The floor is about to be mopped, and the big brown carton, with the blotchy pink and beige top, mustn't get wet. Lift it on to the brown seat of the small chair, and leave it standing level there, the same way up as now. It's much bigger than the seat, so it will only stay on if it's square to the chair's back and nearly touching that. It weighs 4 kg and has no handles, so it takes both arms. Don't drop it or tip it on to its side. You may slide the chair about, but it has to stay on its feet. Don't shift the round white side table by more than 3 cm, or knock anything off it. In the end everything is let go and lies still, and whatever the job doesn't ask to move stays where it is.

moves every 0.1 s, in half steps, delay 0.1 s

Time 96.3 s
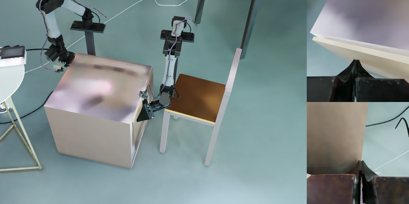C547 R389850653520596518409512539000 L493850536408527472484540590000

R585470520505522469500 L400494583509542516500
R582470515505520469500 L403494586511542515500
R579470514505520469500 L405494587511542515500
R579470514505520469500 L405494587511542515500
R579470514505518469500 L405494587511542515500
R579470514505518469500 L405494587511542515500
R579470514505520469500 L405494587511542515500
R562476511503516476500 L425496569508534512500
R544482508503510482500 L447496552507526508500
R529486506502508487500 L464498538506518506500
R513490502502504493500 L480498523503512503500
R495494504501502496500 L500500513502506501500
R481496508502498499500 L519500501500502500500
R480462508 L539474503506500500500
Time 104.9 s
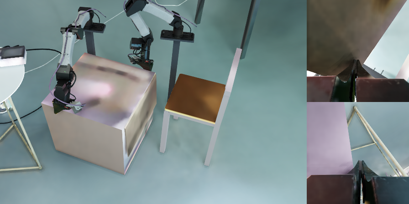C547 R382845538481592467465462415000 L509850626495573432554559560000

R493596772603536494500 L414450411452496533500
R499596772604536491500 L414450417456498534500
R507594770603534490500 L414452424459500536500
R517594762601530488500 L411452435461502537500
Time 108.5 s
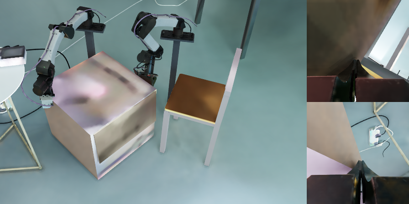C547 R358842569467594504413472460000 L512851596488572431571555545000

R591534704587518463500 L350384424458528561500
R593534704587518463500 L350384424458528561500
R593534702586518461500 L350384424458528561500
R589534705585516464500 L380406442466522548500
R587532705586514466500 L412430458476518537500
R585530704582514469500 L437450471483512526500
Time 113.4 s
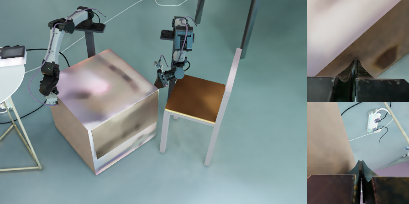C547 R357845581457589514417467455000 L514848599409535476489536593000

R515410543497526489500 L491476469494502508500
R537414574482550482500 L490472459483504505500
R547418594470572476500 L488466447476506503500
R545432585455586476500 L489460435468506504500
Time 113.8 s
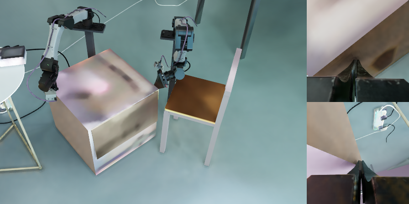C547 R360839588464592518411471465000 L514848599409534476487532594000

R544454583455594474500 L487456416465506502500
R542470583456598472500 L484450398461506501500
R537474574460598470540 L482450384459506502500
R535474569461600468540 L479448377458504500500
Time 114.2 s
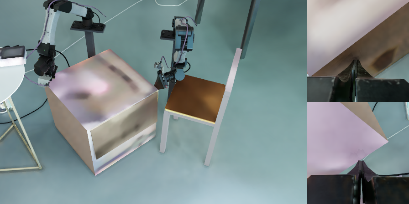C547 R366834603481597512403480511005 L514848596409533476486531594000

R531474560463600467540 L476446373460504500500
R528476558467600466540 L474446374464504498500
R524480553471598465540 L472448375466502500500
R521484550474598462527 L469450376470502499500
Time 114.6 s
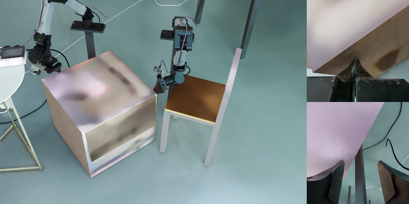C547 R368834615499600502419498558070 L513848587409532474485533593000

R518484547476598461508 L467450376472502498500
R517484543479596458500 L466452381474502497500
R515486537480594456500 L464454388478500496500
R512490532482594453500 L464454394480500496500
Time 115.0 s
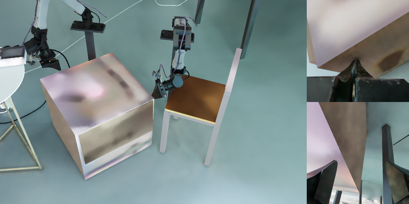C547 R368837625514598490457515589086 L511847576409531474484534593000

R515502529484592448500 L465454400480500496500
R522516531488590441500 L465454404480500496500
R536540529494584431500 L475454424480500496500
R548554527495580422500 L482456441478500496500
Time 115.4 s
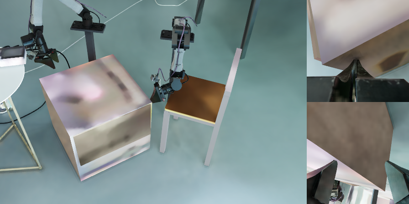C547 R364840630524593473506527596086 L509847568409532473483531593000

R547572504493572414500 L495472468489498497500
R536582481490566413500 L506486486499496496500
R522590449487550416500 L518494497505494494500
R524584434487536414500 L528502510509492495500
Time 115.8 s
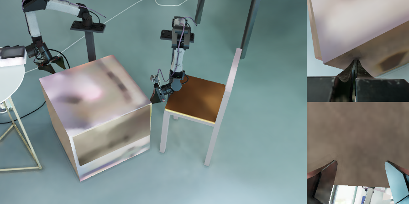C547 R367858632543581460546519587086 L509847567409532473483531593000

R517550426485522423500 L532502517509494495500
R515518424487512429500 L537498518506496494500
R531472449492508440500 L525492507
R539450476499506448500 L511486501
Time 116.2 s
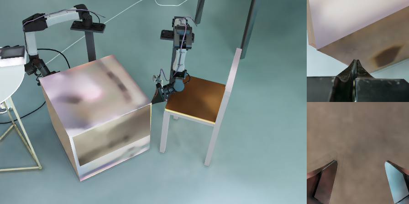C547 R362877620555566449556517581086 L513849570411534471480526594000

R549440504505508455500 L503480495
R545450509507508460500 L500478494
R536458508505506467500 L500478492
R536460508505506467500 L500476492
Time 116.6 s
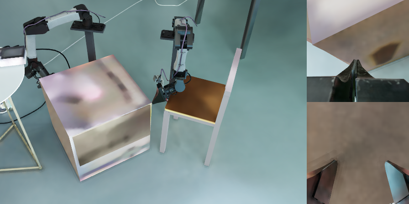C547 R364875617560560447557514581086 L514850571411535472480526595000

R532464509506506471500 L499478490
R528472510506504477500 L500484492
R521480508507502483500 L499496498
R512484505505500488500 L499504504
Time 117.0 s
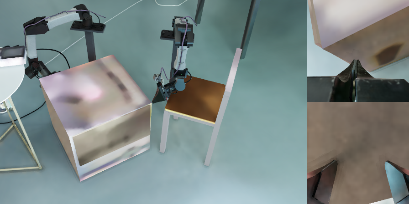C547 R367872618564555446560508580086 L514847570411535472481528594000

R504488501504500493500 L499504504
R500492500
R498496499
R495498497
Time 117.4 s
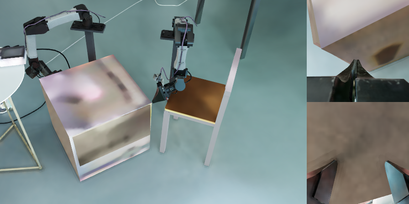C547 R368870619566553447561503579086 L514847570411535472481528594000

R493500498
R493502496
R493502496
R493502498
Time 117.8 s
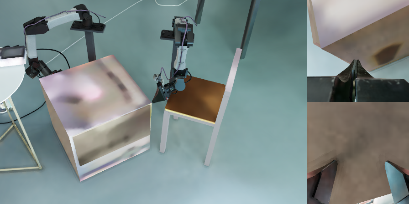C547 R368870619567553447561503579086 L514847570411536472481528594000

R496502499
R496502499
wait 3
R488502493498506499500 L509496489503496503521
R476500489498512492500 L516490476504494505521
R469500480497518489500 L518488469509492508517
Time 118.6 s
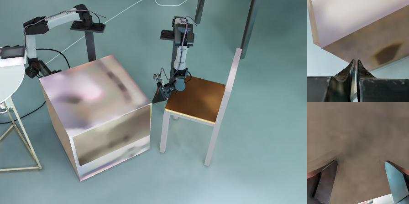C547 R366870618566553447561504579086 L515847570411536472481527594012

R476502482498522480500 L520486463512490511500
R487506485500524471500 L519486465515488514500
R490508486500526466500 L515488473519488515500
R487506483500526466500 L510492478520488519500
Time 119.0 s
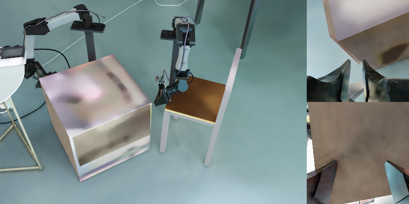C547 R358870612562549439568507573086 L518845564412535467474523594021

R481502479498526467500 L508494479520486519500
R478500477500524471500 L508496479518486519500
R481500479500520471500 L506498479517488520500
R495502489501516475500 L504502484512492517500
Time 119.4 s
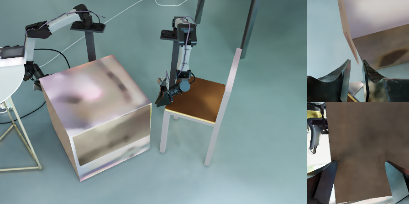C547 R353870608560543432574503567086 L520844561413533463466513593021

R501504489502510479500 L503508489511494515500
R510504491504506480500 L503512495513494515500
R507506489506504484500 L503512495510494514500
R512506490507500488500 L504512493510494514500
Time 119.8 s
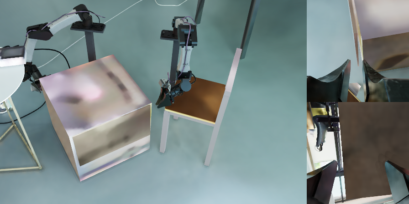C547 R350869606558540429577501564086 L521843559414531460460506592021

R517506488510494491500 L503512491508494514500
R522510491510494493500 L503512491506496513500
R527512494516486497500 L503512491505496511500
R529516500524480503500 L503514489507496510500
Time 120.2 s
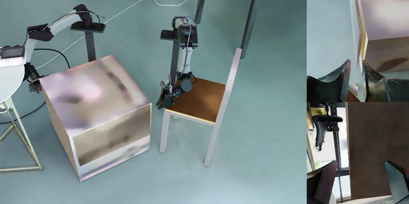C547 R349867602560541431575501566086 L521843557414530458457501590021

R523514501523482506500 L503514489505498509500
R520514504516486504500 L502514493502498508500
R513510509513492500500 L502516499502500508500
R506504506508496500500 L501516504502500506500
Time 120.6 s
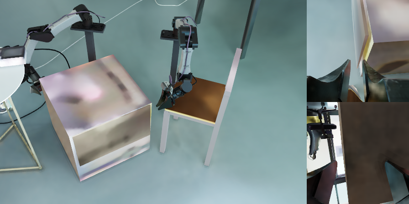C547 R352869602563547438571498571086 L521843555414529457455498589021

R504504505506498500500 L501516504
R504504505 L501514502
R503502503 L501512504
R503500503 L501504502
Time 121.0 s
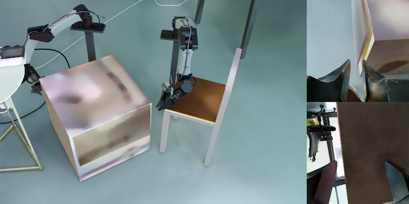C547 R352869602564548440570496571086 L522845555414528457454496589021

hold
L498496499
R494496495
R493494496
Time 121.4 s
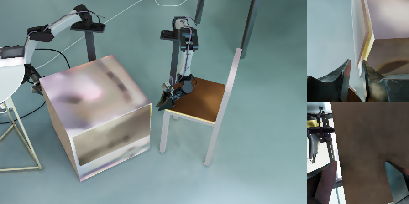C547 R353870603565549441569494572086 L522844555414526457455497589021

R493494496
R494494495
R494494495
R494496495
R497498497
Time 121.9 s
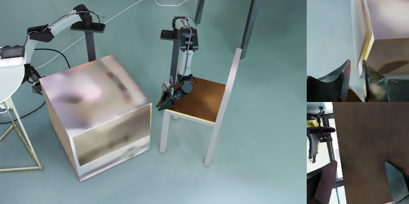C547 R353869603564549441570495572086 L522844555414526457455497589021

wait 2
R499502498501498502500 L491506498
R501500496501496504500 L482508497
R502500493504492505500 L474510491
R499500490505490509500 L469510486
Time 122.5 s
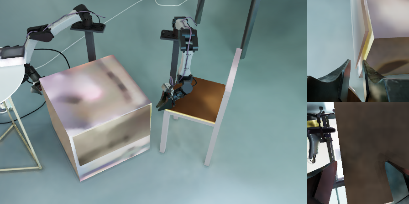C547 R353869602565549442569495572086 L521846556413526458455495589021

R499498490505488511500 L469508482
R502500493507488508500 L475508480499498496500
R505498494509488508500 L482506482
R506496494509486508500 L486506488499496496500
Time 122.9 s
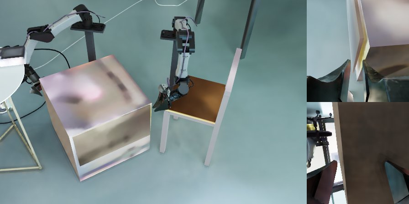C547 R353870601565554446566496575087 L516847555412526460457495590021

R511496495506486506500 L488508495
R513496494506486506500 L489508499501498496500
R515494493504488507500 L491506497
R517494493504488507500 L489504497
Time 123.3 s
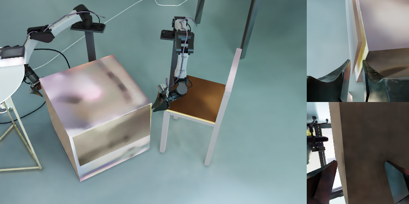C547 R353870601565558452562495578087 L515847555412526461458495591021

R517494493502490506500 L484504494
R516498491500490506500 L481502493
R516500491499494502500 L478502490
R516500491496494501500 L476502489
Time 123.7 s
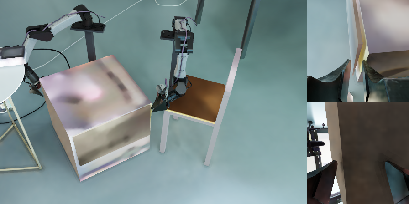C547 R354869601565562457559494580087 L514847555412526460457495590021

R518500490 L476502489
R518500490 L476506489
R518500490 L481506493
R515500487494498500500 L481506493
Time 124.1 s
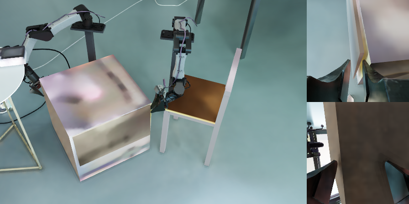C547 R354869601565563458558494581087 L511847553412526460458496591021

R513500488494498500500 L483506493
R513500488494498500500 L483506491
R513500488495498497500 L480506489
R511500488 L483504491
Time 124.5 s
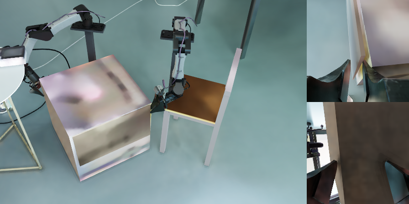C547 R355869601565563458558494581087 L510847552412526460457494590021

R511500488 L483504491
R511500488 L483504491
R511500488 L483504491
R511500488 L483504491
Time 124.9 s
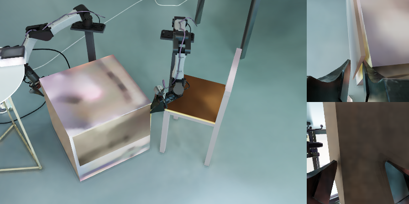C547 R355869601565563458558495581087 L510847552412526460457494590021

R511500488 L483504491
R511500488 L483504491
R511500488 L483504491
R511500488 L482506489
R511500488 L480506489499494496500
R511500488 L479508487496492495500
R511500488 L477508486496490495500
R511500488 L477508486496490495500
R511500488 L475508487498490494500
R511500488 L475508487498490494500
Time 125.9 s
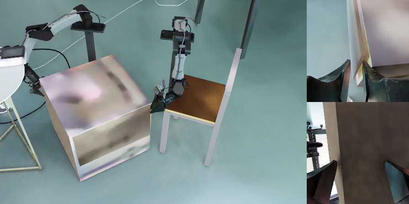C547 R355869601565563458558495582087 L510847552412525459457495590021

R512500490 L475508487498490492500
R512500490 L472508492498490492479
R512500490496502495500 L472508496498490492479
R512500490496502495500 L475508493500490492490
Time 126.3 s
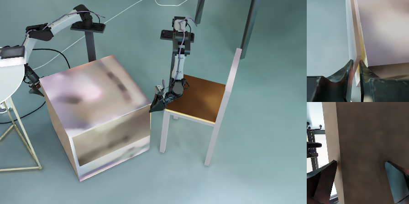C547 R355869601565563458557495582087 L509847552412524459457495590009

R510500493 L476508497500490492492
R510500493 L478508496500490492492
R510500493 L478508496500490492492
R510500493 L478508496500492492492
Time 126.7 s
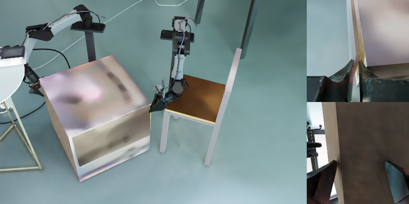C547 R355869601565563458557495582087 L509847552412524459457495590009

R510500493496502495500 L478508496500492492492
R510500491 L478508496500492492492
R510500493496502495500 L478508496500492492492
R510500493 L478508496500492492492
R510500493 L478508496500492492492
R510500493496502495500 L478508496500492492492
R510500493496502495500 L479508498500492492492
R510500493 L478508496500492492492
R510500493 L478508496500492492492
R512500492496502495500 L474500495498494494492
R517500493496502495500 L471492494494498495492
R524500495497500490500 L462472493489504499492
R530498495498500488500 L453454491482512503492
R539496499501500483500 L445428490475520506492
R548494500502500479500 L433400491466528510492
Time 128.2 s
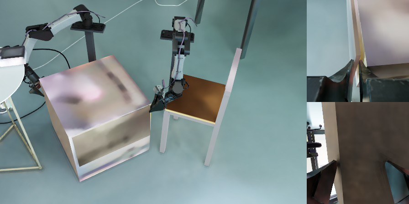C547 R355869601565563458557496582087 L510847552412524459457495590009

R558492505503500474500 L424372496458538513492
R567490509503500470500 L414344499448548516492
R574488511502500466500 L407318503441556518492
R583484512502500460500 L400292509433562520492
R586482514502502458500 L397276512429566520492
R590478514503502453500 L393258512423570521492
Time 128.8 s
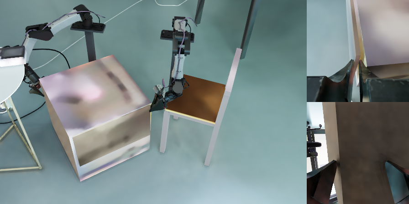C547 R355869601565563458557496582088 L510847554412525459457496590009

R590476514500504452500 L389250506421570522492
R589474511499504450500 L388242503421568522492
R593472509499504448500 L385234499419568522492
R595470509499506448500 L385230499419568522492
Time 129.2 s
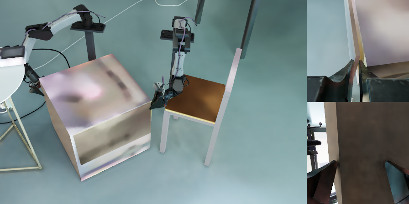C547 R355869602565562457557498582088 L510845556412527460458498591009

R595468509498506446500 L384228497418568525492
R594466507498508444500 L383228500418568525492
R591464504498508444500 L382230504418568525493
R592464506497508442500 L381228507418568525493
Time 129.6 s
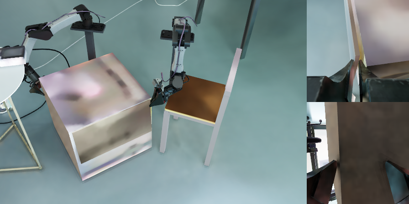C547 R355868602566560455557499582088 L509839557413528460459503591008

R592462506497508442500 L381228507418568525493
R592460506497510440500 L379228507416568527493
R593460505496510439500 L380228509416568527493
R593460505497512436500 L380228511416568527493
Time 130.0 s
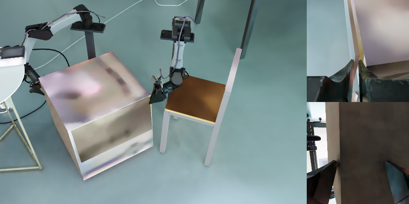C547 R355868602566559453557501582088 L509834557413529460460506591008

R593458503497512436500 L380228511416568527493
R592456501497512436500 L380228509416570527493
R592456501497512436500 L380232509417570529493
R590456502497512436500 L380236511417570529493
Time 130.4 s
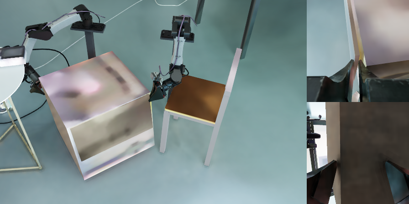C547 R356868602567557452557502582088 L508830557414530460461509592008

R588456501500512437500 L381244513418568531493
R588456501500512437500 L381248513419568531493
R586456501502512439500 L381252513419568531493
R586456501502512439500 L381252513419568531493
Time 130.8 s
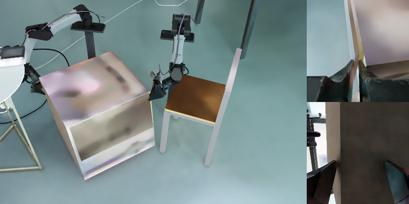C547 R356867603567556451557503582088 L508828557414531460461510592008

R586456501502512439500 L381252513419568531493
R586458501502512439500 L381254513419568531493
R586458501502512439500 L381254513419568531493
R586458501502512439500 L381254513419568531493
R586456501502512439495 L381254513419568531493
R586456501502512439495 L380254511419568531493
R586458501502512439495 L380254511419568531493
R586458501502512439505 L380254511419568531493
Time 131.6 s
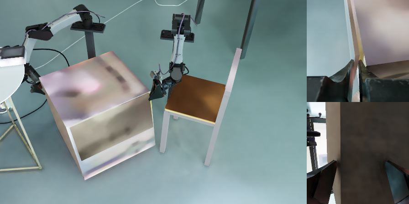C547 R356867603567556451557503582088 L508828557414531460461510592008

R586458501502512439500 L380254511419568531493
R586458501502510439500 L380254511419568531493
R586458501502512439500 L380254511419568531493
R586456501502512439500 L380256511419568531493
R586458501502512439500 L380254511419568531493
R586458501502512439500 L380254511419568531493
R586458501502512439500 L380254511419568531493
R586458501502512439500 L380254511419568531493
R586458501502512439500 L380254511419568531493
R586458501502512439500 L380254511419568531493
R586458501502512439500 L380254511419568531493
R586458501502512439500 L380254511419568531493
R586458501502512439500 L380254511419568531493
R589458502502512437500 L379246514418568531493
R589458504502512437500 L379236516415568530493
R590458508501514435500 L377220521411568529493
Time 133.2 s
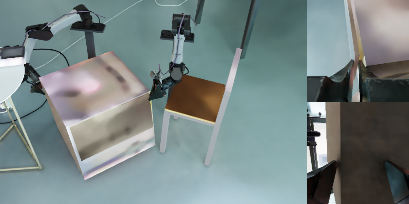C547 R356867603567556451557503582088 L508827557414531460461510591008

R591460512501514433500 L377208523408568528493
R594462515500516431500 L375198523404568529493
R595462517501516429500 L376192525402568528493
R593460516501516429500 L375194529402568528493
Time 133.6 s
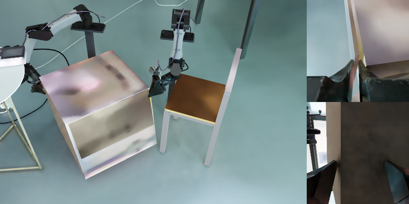C547 R357868604568553449558504581087 L507821559414531459462515591008

R593460516503518428500 L376198531402568528493
R588458513506518429500 L374204534404568529493
R585454512506518429500 L375212536404568529493
R583454510506518429500 L374218538406568528493
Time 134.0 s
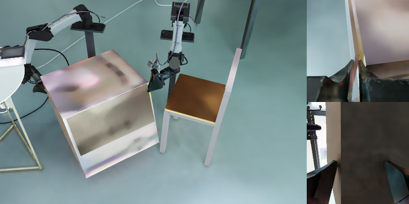C547 R358868605569549446559505580087 L506813560415531458463521591008

R580452509505520427500 L371220543408568528493
R580448507505520427500 L370220546409568530493
R579446505505520427500 L368222548409568530493
R576442502505520427500 L367218544409570530493
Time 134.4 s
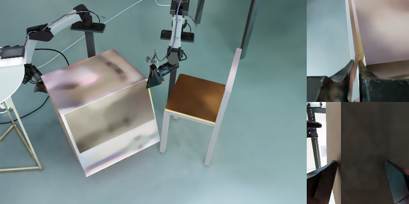C547 R359869607569547445560505580087 L504808562415532458465525590008

R573436499505522425500 L362212542407570530493
R570430496503522426500 L360206542407570530493
R565424493503522426500 L358204543405572533493
R564422491503524426500 L356194542404572533493
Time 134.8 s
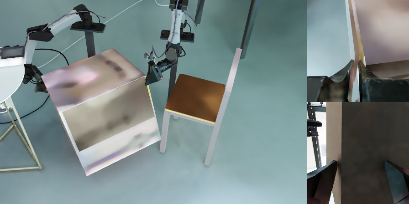C547 R359869607569546444561506579086 L502803562416534458467528590008

R564420489502524424500 L355186538402572536493
R563418487502526424505 L352184536402572536493
R560416484503526422500 L352184536403574538493
R559414482503528422500 L354186536405574537493
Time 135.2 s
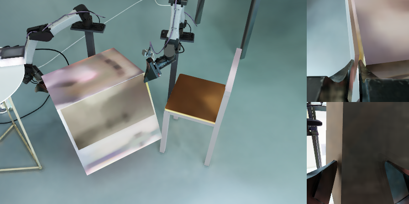C547 R360869608569545443561506579086 L500799563417536458468531590008

R556410479503528422500 L354186536405574539493
R557410481503528422500 L357192539405574539493
R554410477504526424500 L360200540406572541493
R549408477505526425500 L362206542408572542493
